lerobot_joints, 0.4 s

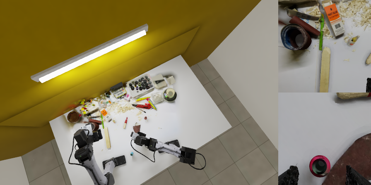R joints 61 70 33 -17 3 5, 160 10 70, 34 48 -81, 81 -59 -1, 50. L joints 12 78 98 -84 7 9, 277 288 297, 44 -4 -90, 0 -100 4, 94. Camera 205 -34 1314, 26 -7 -96, -27 -96 0
{"right_j1.pos": 60.5, "right_j2.pos": 70.2, "right_j3.pos": 33.1, "right_j4.pos": -16.7, "right_j5.pos": 2.9, "right_j6.pos": 5.3, "right_grip.pos": 53, "left_j1.pos": 11.8, "left_j2.pos": 78.2, "left_j3.pos": 97.8, "left_j4.pos": -84.3, "left_j5.pos": 7.3, "left_j6.pos": 9.5, "left_grip.pos": 100}

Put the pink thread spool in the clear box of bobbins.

{"right_j1.pos": 61.2, "right_j2.pos": 74.1, "right_j3.pos": 32.1, "right_j4.pos": -11.5, "right_j5.pos": 4.0, "right_j6.pos": 6.0, "right_grip.pos": 53, "left_j1.pos": 11.8, "left_j2.pos": 78.2, "left_j3.pos": 97.8, "left_j4.pos": -84.3, "left_j5.pos": 7.3, "left_j6.pos": 9.5, "left_grip.pos": 100}
